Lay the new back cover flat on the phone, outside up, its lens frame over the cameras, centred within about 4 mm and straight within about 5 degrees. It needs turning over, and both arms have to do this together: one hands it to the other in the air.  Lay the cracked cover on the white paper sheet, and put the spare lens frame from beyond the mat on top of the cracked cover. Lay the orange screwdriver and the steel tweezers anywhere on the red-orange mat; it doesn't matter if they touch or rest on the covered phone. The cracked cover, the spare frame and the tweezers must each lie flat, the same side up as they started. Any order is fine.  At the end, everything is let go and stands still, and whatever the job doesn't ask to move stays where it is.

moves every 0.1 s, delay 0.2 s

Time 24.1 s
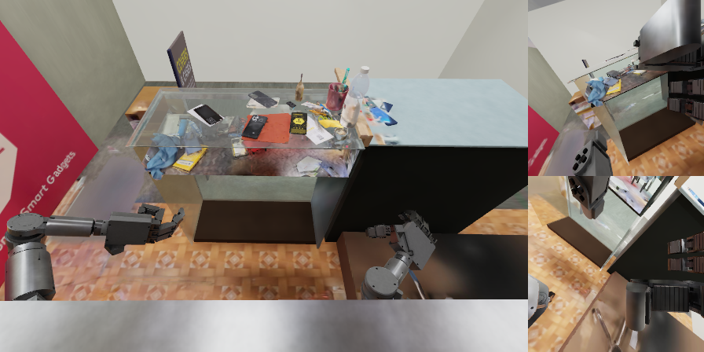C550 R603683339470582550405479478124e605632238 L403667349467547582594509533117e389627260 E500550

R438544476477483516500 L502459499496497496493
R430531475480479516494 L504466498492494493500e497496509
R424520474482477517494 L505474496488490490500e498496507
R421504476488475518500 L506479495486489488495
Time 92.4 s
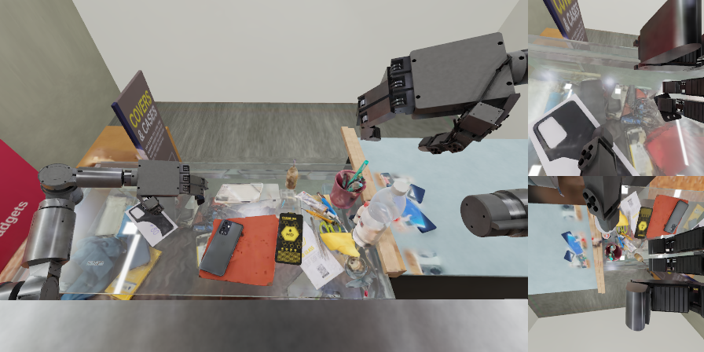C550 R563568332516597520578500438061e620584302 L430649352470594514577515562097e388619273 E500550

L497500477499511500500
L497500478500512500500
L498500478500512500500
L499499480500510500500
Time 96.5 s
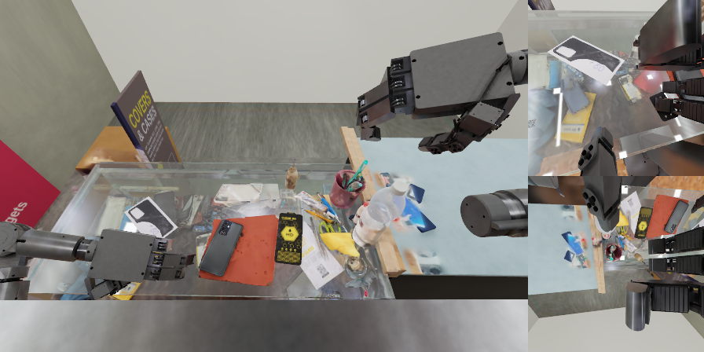C550 R563568332516597520578500438062e620584302 L429649299475595521591516539096e379628237 E500550

L499500487e506501487
L500500489
L500501493
L500501495
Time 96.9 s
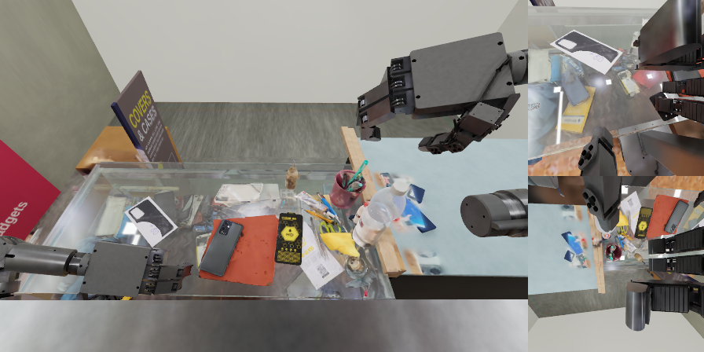C550 R563568332516597520578500438062e620584302 L429649292475595521591516539096e380628231 E500550

L499500497
hold
hold
hold
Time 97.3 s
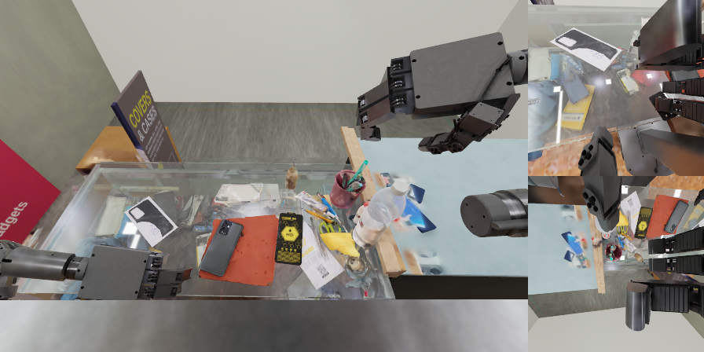C550 R563568332516597520578500438062e620584302 L429650291475595521591515539095e380628229 E500550

L500499500
L500497500
L500497502497499500500
L501497504495499499500
L501498505494500499500
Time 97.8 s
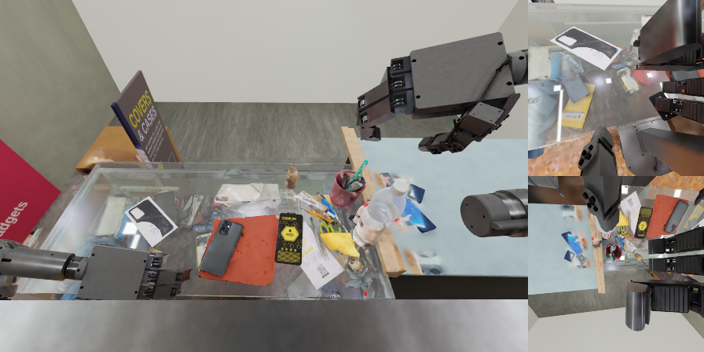C550 R563568332516597520578500438062e620584302 L428649290475595518591517539096e380628230 E500550

L501500506494500499500
L500502505497500499500
L500504502498500499500
L500503500
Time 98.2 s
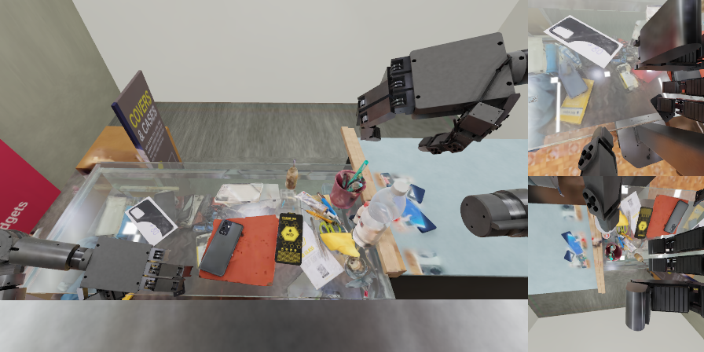C550 R563568332516597520578500438062e620584302 L429649292476597509591519538097e380628235 E500550

L500502500
L500501501501502500500
L500500501501504500500
L500500501500507501500
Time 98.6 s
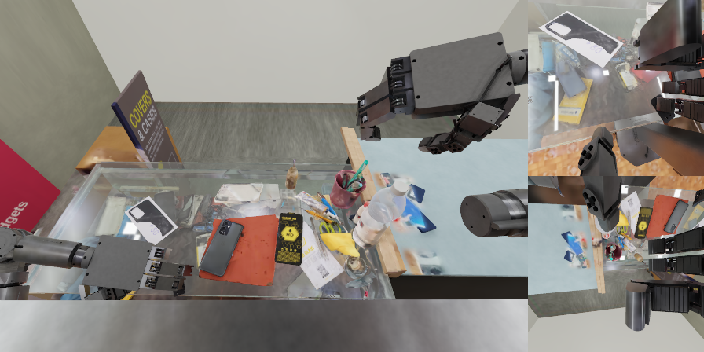C550 R563568332516597520578500438062e620584302 L429650292477597508591518537097e380628236 E500550

L501500501500509501500
L501500501500512500500
L501500501499514500500
L501500500499512501500
